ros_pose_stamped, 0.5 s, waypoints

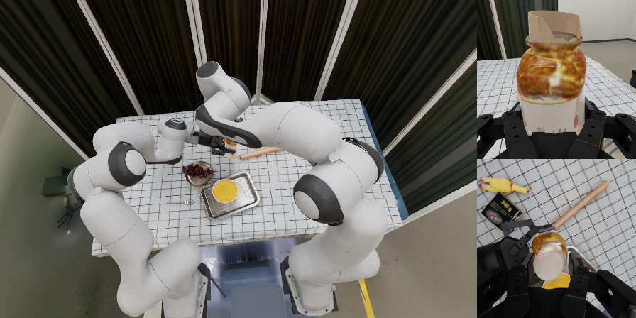R 532 23 301, 6 -16 -99, -50 -86 11, 41. L 530 11 169, -23 -94 -25, -97 23 0, 58. Camera -85 18 1167, 48 -2 -88, -7 -100 -2
right_pose: {position: {x: 0.5324, y: 0.0234, z: 0.3007}, orientation: {x: 0.964, y: -0.254, z: 0.049, w: 0.069}}
right_gripper: {position: 0.0411}
left_pose: {position: {x: 0.5300, y: 0.0108, z: 0.1691}, orientation: {x: 0.490, y: -0.620, z: 0.379, w: 0.481}}
left_gripper: {position: 0.0585}

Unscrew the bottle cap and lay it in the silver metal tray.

right_pose: {position: {x: 0.4887, y: 0.0135, z: 0.2992}, orientation: {x: 0.941, y: -0.333, z: 0.036, w: 0.055}}
right_gripper: {position: 0.0012}
left_pose: {position: {x: 0.5285, y: 0.0236, z: 0.1689}, orientation: {x: 0.493, y: -0.617, z: 0.383, w: 0.478}}
left_gripper: {position: 0.0188}
